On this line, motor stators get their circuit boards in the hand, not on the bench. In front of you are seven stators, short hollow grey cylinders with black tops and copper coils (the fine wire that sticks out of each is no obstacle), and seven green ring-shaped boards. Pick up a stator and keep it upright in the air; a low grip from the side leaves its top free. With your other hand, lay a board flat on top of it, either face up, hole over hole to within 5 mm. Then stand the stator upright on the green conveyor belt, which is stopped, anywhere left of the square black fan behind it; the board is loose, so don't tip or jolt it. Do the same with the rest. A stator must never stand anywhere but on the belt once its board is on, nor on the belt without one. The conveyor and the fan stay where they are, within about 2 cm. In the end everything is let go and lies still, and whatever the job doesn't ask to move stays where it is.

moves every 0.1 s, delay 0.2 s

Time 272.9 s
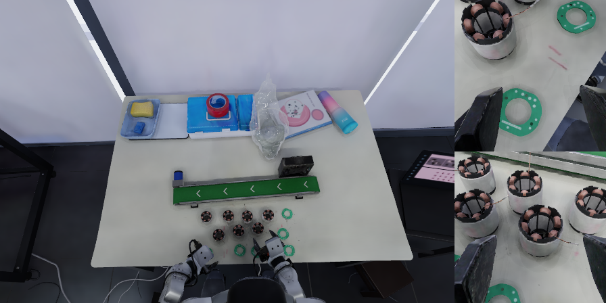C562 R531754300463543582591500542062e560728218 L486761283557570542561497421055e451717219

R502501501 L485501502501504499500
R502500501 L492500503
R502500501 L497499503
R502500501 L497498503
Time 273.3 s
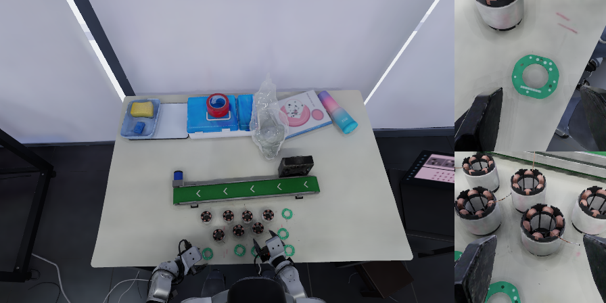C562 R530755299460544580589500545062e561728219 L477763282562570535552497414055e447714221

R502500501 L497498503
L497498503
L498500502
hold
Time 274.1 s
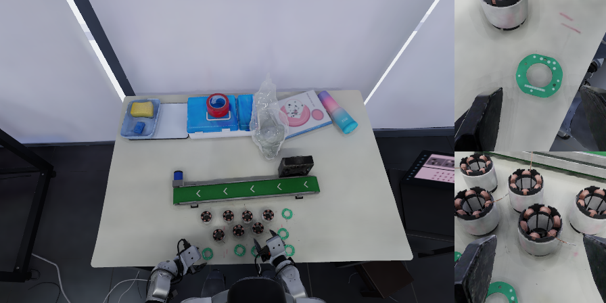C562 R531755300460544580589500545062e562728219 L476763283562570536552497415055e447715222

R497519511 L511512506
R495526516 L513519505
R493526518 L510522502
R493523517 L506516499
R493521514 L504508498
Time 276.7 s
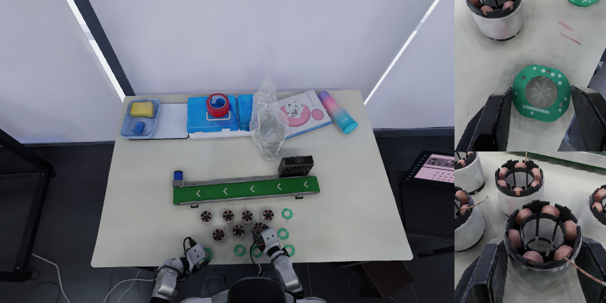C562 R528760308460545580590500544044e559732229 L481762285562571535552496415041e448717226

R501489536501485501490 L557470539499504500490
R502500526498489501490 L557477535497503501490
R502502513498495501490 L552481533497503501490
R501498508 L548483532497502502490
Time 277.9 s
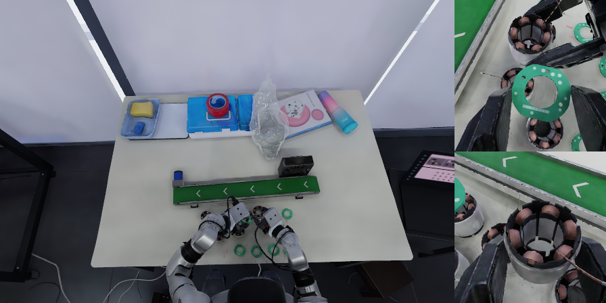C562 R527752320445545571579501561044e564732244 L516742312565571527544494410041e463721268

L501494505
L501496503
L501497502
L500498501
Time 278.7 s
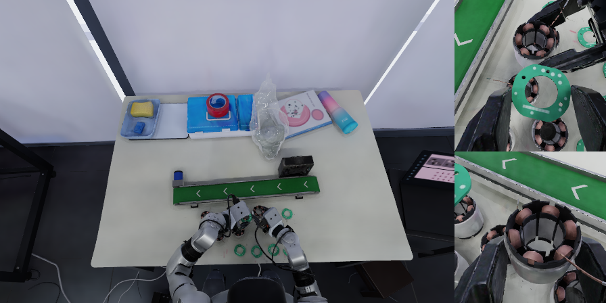C562 R527751321445544571579501561044e564732244 L516740313565570529544497410041e463720269

L509500506
L519501511
L528505516
L532508516
L523514512
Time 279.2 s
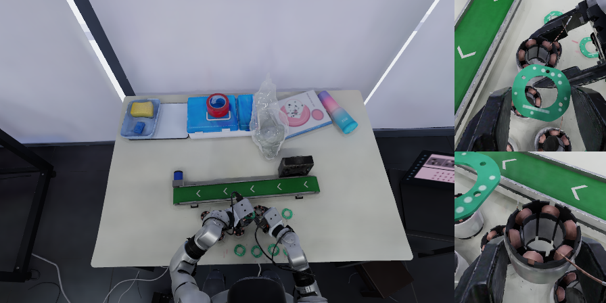C562 R527751321445544571579500561044e564732244 L521739316566569530544498410041e466719271

L513519507
L505515503
L503508500
L502504498
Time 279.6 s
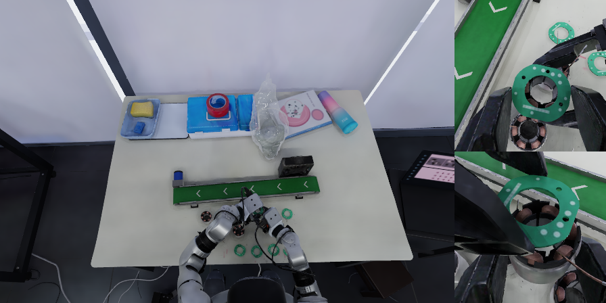C562 R527751321445544571579500561044e564732244 L527742321564570530545498411041e473719274

L502503498
L502502498
L502502498
L502502498
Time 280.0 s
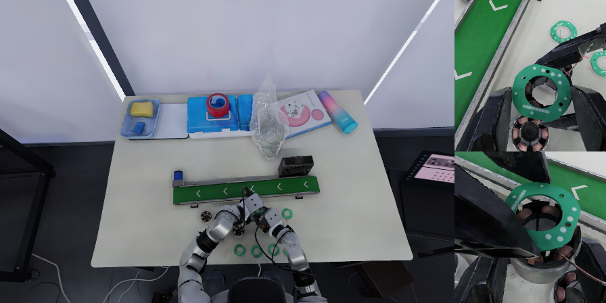C562 R527751321445544571579500561044e564732244 L528743321564570530545498411041e473719274

L501502499
hold
hold
hold
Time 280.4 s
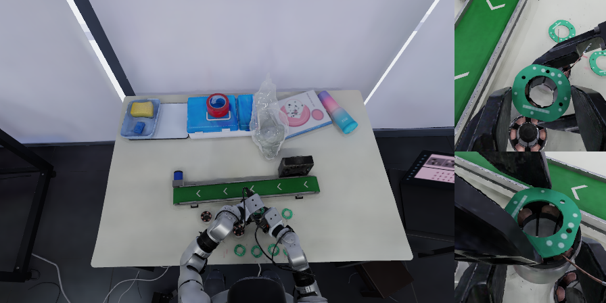C562 R527751321445544571579500561044e564732244 L528744321564571530544497410041e473719274

hold
L501500499
L503500498
L502500498
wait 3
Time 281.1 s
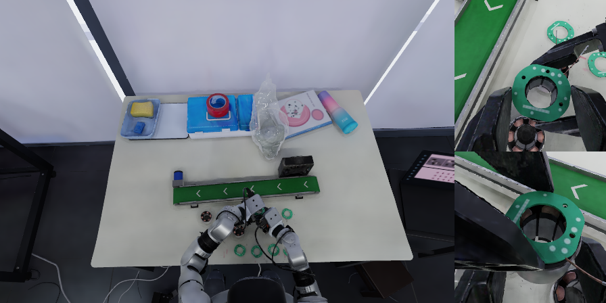C562 R527751321445544571579500561044e564732244 L529744320565570530544497410041e474720274

L500499499500500500514
L500499500500500500514
L495492498500500500510
L491485496
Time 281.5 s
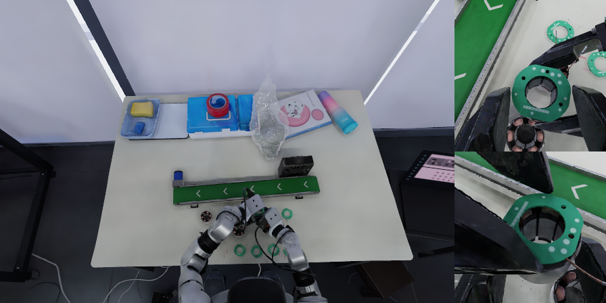C562 R527751321445544571579501561044e564732244 L529744320564570530544497410048e473720274

L477485486
L464490478
R502500510 L463508465500499499500
R505500519 L471521456501498499500
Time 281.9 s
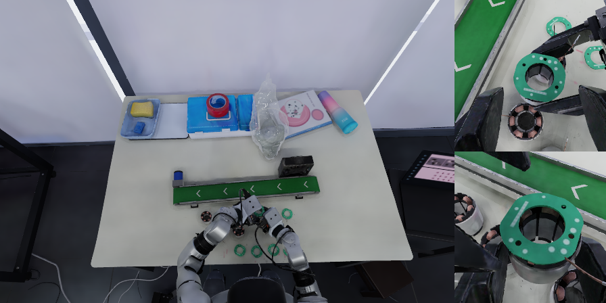C562 R527751321445544571579500561044e564732245 L523741317563571530545498411053e470720272

R510502536 L478531452502497498500
R514506547 L480532454504497499500
R512508552 L483530460505497499500
R510511550497502501490 L487527464505498499500
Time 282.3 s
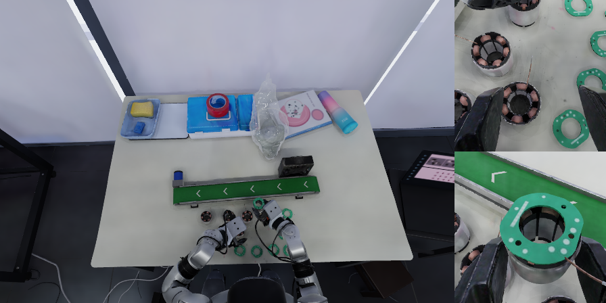C562 R527750327444543571579499562044e564731250 L513750302563572529547494412053e460726257

R506517538497502501490 L491520474504499499500
R504521527497502501490 L494514481503499499500
R503523512 L497508491
R504520505 L499505494
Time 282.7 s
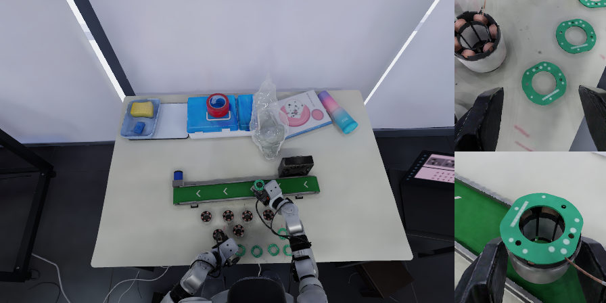C562 R529752346444543571579500561044e560724268 L507761288562571535552496415053e455726235

R503512501 L500502497
R501506501 L500503496
R501505499 L500503495
R501505499 L500503496
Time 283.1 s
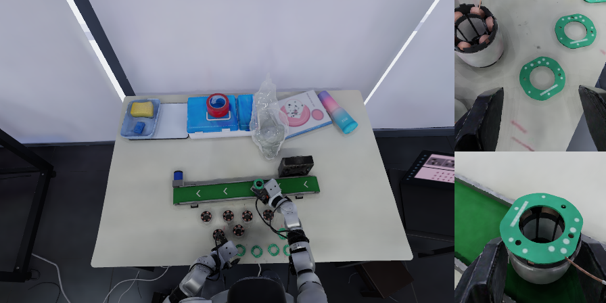C562 R529756348444542572579501561044e558721272 L507762287562570536552498415053e454725232

R501505499 L500502496
R501505499 L500501498
R501505499
R501505499
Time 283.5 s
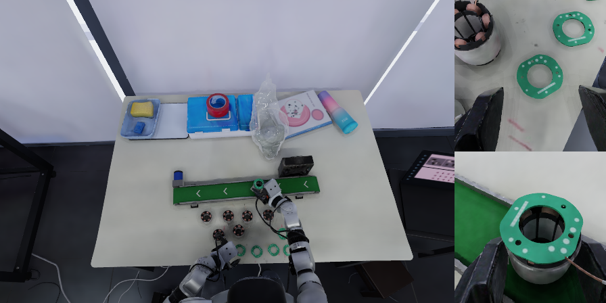C562 R529756349444542572579501561044e558721272 L507762286562570536552497415053e454725232

R501505499
R501505498498500499514
R501505498498500499510
R506500492499500499506
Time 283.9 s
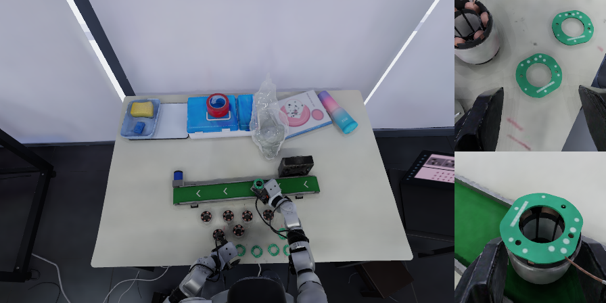C562 R529756349444542572579501561044e558721272 L507763286562570536552497415053e454725232

R511496486
R517487473
R520483464501501499500
R517485450501503500500
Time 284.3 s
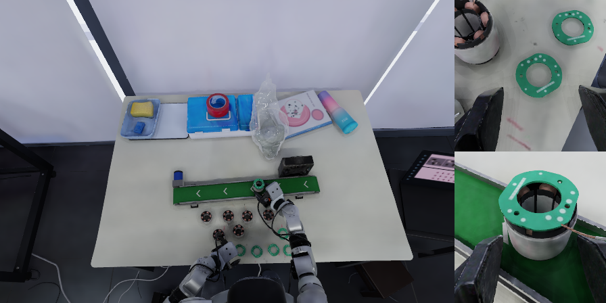C562 R531757346445544571580501560053e560723269 L507763286562570536552497415053e454725232

R513488443502504501500
R512491444503505501500
R512491449504505501500
R509491463504504501500
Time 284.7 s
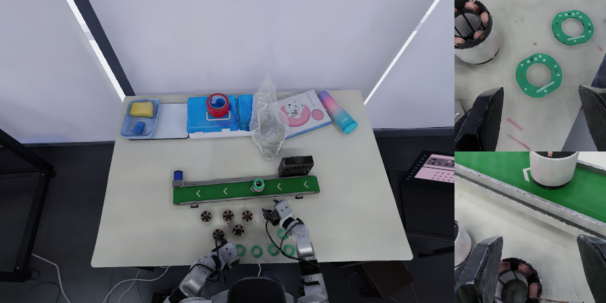C562 R539757329448546572582502557053e567730250 L507763286562570536552497415053e454725232

R507493474503503500500
R504493488503502500500
R503497494
R502498498
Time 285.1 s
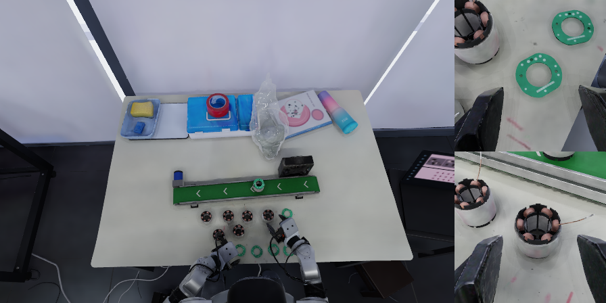C562 R542756314452544576585501553053e568730234 L507763286562570535552497415053e454725232

R501500497
R501501497
R502501497
R501501498
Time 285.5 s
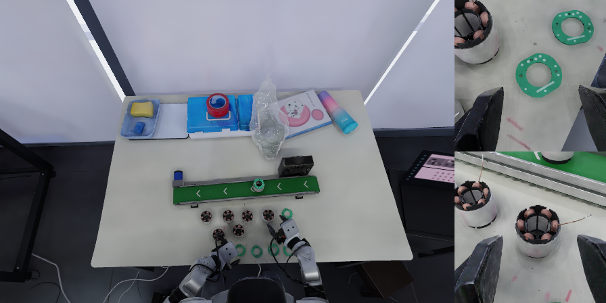C562 R543755313453543577585500552053e568730232 L507763286562570535552497415053e454725232

hold
hold
hold
hold
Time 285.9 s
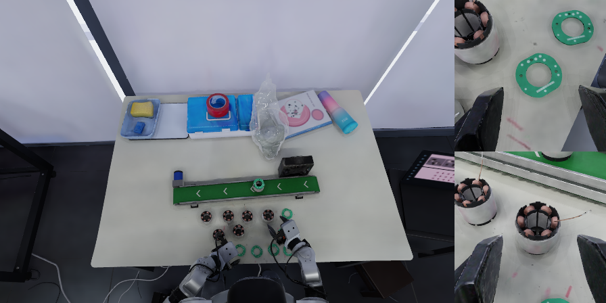C562 R543755312453543577585501552053e568730232 L507763286562570535552497415053e454725232

R497508505500500500509 L506507503
R494516511500500500508 L512514507
R491524516499500500505 L513520508
R489527516 L510521506
R489524515 L506514503
R490522513 L503507502
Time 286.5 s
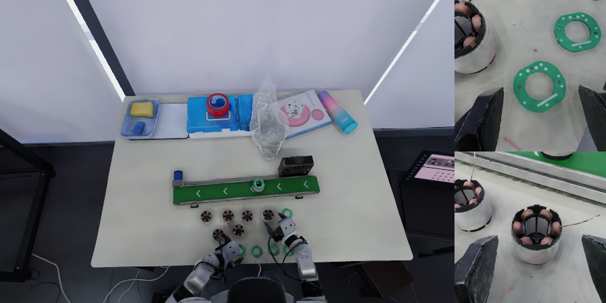C562 R541759317453542578586501551060e566731236 L510767288562570535552497415053e457727234

R493515507 L501502501
R496509503 L500502500
R497504500 L500502500
R497501500 L500502500
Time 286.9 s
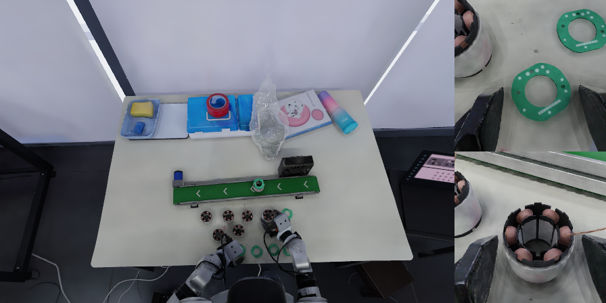C562 R539764321453542577586502551060e564732241 L511769288562570536552497415053e458728235

R497501500 L500502500
R497501500
R498501501
R498501500 L499502499
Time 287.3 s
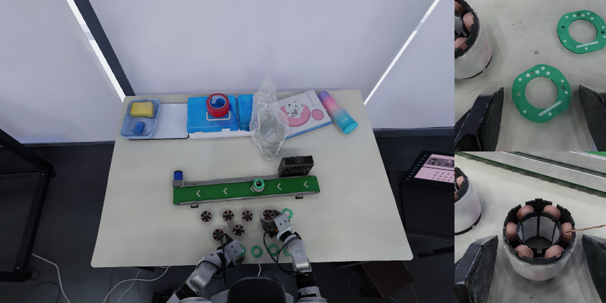C562 R538765321453543577586502551060e564732241 L511769289562570536552498415053e458728235

R499500500 L499502499
L499502499
L499502499
L499502499
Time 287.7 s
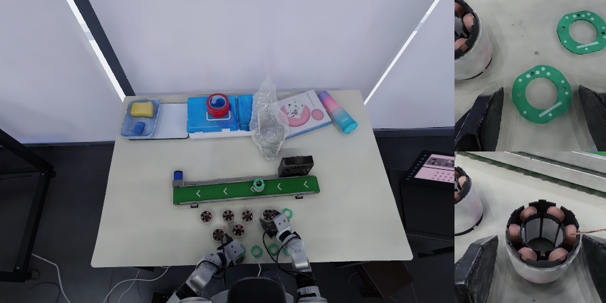C562 R538765321453543577585501552060e564732241 L511769289562569536552498415053e458728235

R500500500500500500472 L499502499499500500478
R500500500500500500472 L499502499499500500478
R500500500500500500483 L500501497499501500487
R500500500500500500489 L500501497499501500490
R500500500500500500489 L500501497498501500490
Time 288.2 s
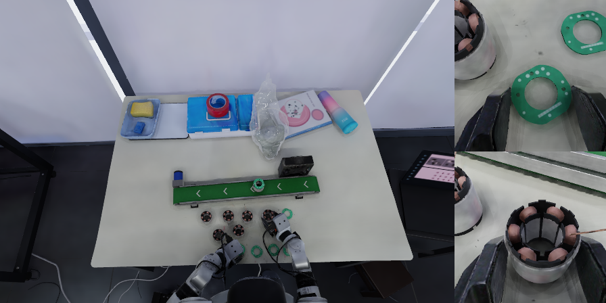C562 R538765321453543577586501552044e564732241 L511769289562569537552499415043e458728235

R500500500500500500489 L500501497498501500490
R500492500 L499492497
R500484499 L498482498
R500467499 L500463506
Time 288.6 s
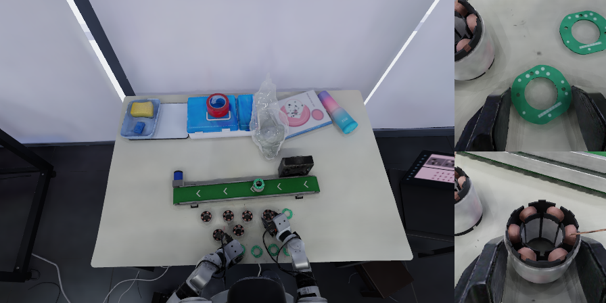C562 R538765321453544577586501552044e564732241 L511769289562570536552498414043e458728236

R500454500 L504446518503501499490
R485459502501496501490 L509443536503503499490
R472472503501492501490 L513449548501504499490
R468488503500491501490 L513459552500504499490
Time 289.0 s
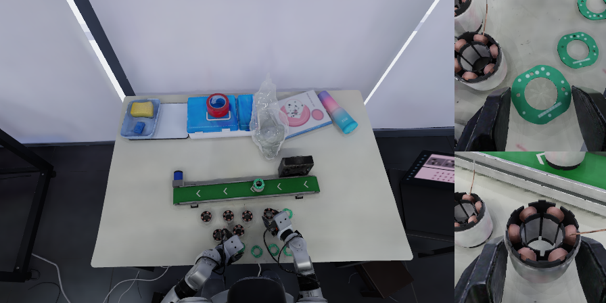C562 R538758320453545576585501552044e565732240 L511760290561571534551497414043e457728240

R471496501501492501490 L511466549498503499490
R484499501501496500490 L508475538
R493499501 L506479530
R498497502 L503487517
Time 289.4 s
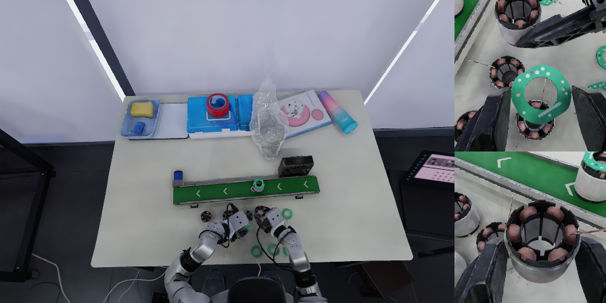C562 R528751320446544571580502560044e564732244 L516743309564571530544498410043e462723263

R499496502 L502490512
R499496503 L502491507503500498490
R499496503 L502490507504500498490
R499497502 L503490507504501498490
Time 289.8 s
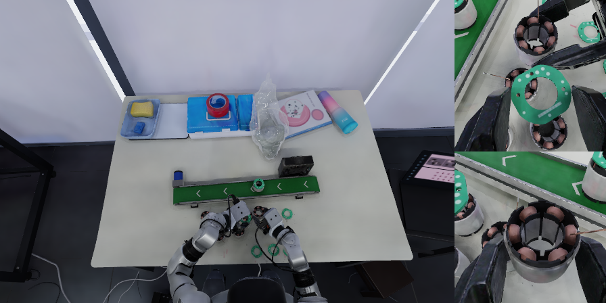C562 R527752320445545571580501560044e564732244 L516742313563572527545495411043e464720269

L502489508504500498490
L501492506503500499490
L500495503
L500498502
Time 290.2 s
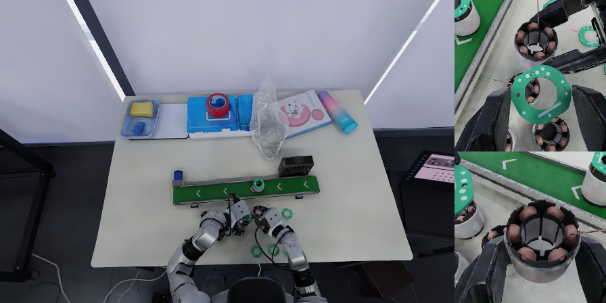C562 R527751320445544571580501561044e564732244 L517741314564571528544496410043e464720270

hold
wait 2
L510500505
L520501508
L529504512
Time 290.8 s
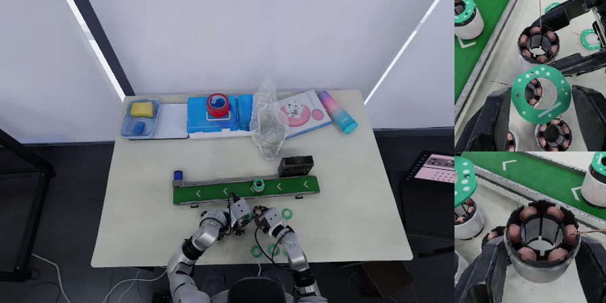C562 R527751321445544571580501561044e564732244 L517739315565570529544497410043e465719271

L531508514
L523513512
L514518506
L505514503
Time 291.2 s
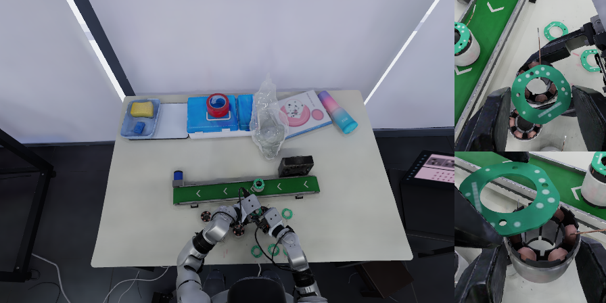C562 R527751321445544571580501561044e564732244 L525739318565570529544496410043e471718274

L503507501
L502502499
L502501498
L502501498
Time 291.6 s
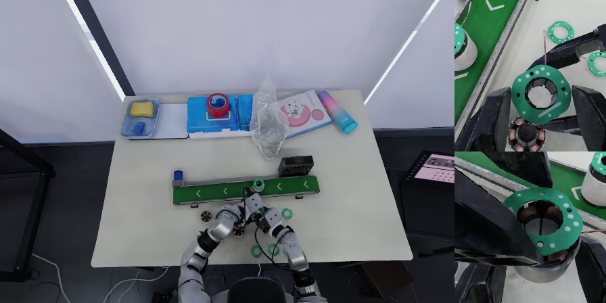C562 R527751321445544571580501561044e564732244 L528743321564571529544496411043e474719274

L502501499
L502501499
hold
hold
hold
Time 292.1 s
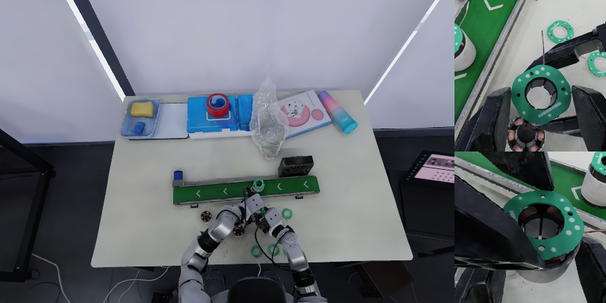C562 R527751321445544571580501561044e564732244 L529744320564571529544497410043e474719274

hold
L500500500500500500514
L500500500500500500512
L495492497500500500508
L490485495
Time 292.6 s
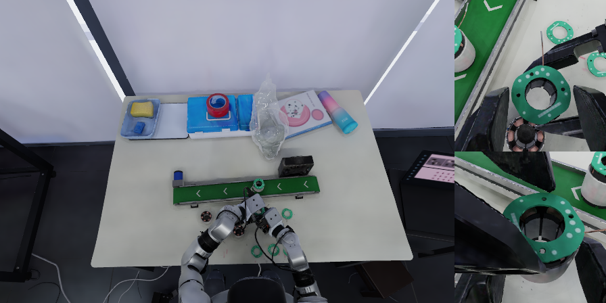C562 R527751321445544571580501561044e564732244 L529744320564571529544497410045e474719274

L473484486501498498500
L458489479501496497500
R508500506 L448502470505487494500
R516500511500501500490 L447510466509480490500
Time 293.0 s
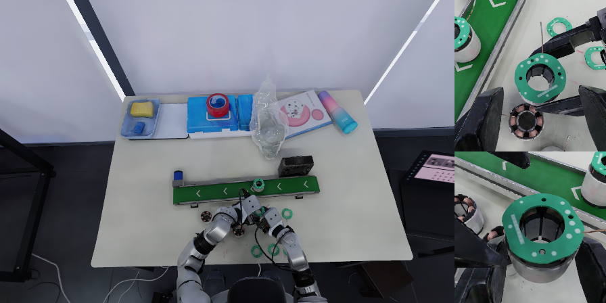C562 R527751321445544571580501561044e564732244 L523741317564571531546497411053e470720270

R531500521500503500490 L447515466514474488500
R541500527499504501490 L445512474519471489500
R544501537499505501490 L450509478519473490500
R542501543499506501490 L454507481518475491500
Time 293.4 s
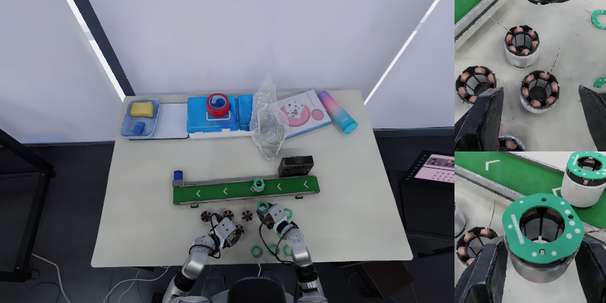C562 R533751326447544572580500559044e566730248 L504750302560563549567494426053e461728243

R526503545499506501490 L465504487515481493500
R514505544499505501490 L474505489510486495500
R504511534498504501490 L487502494506494497500
R502517525498503500490 L495501496502498498500
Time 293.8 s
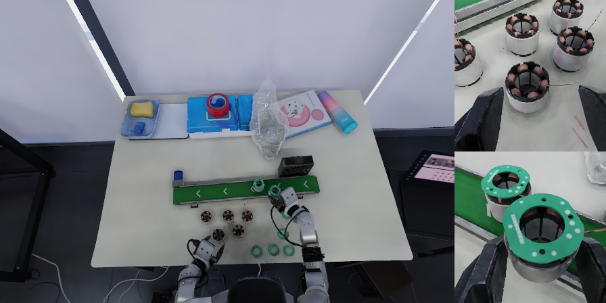C562 R544750341451543575584500555044e567726260 L489754294547547575586498448053e465724214

R503519512 L500501496
R503516505 L501502495
R503508502 L502502495
R502504501 L502503495
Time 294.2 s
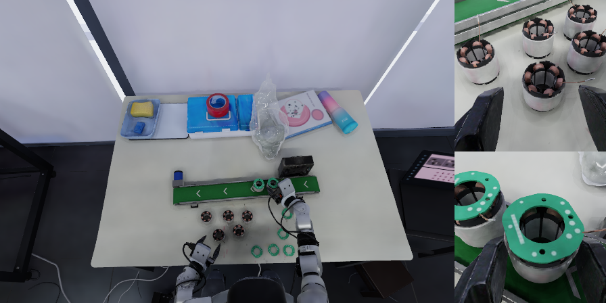C562 R543755349452545576585501553044e564721270 L486753295544542579588500452053e466723212

R502503500 L502502496
R502503500 L502501498
R502503499 L501500499
R502503499 L501500499
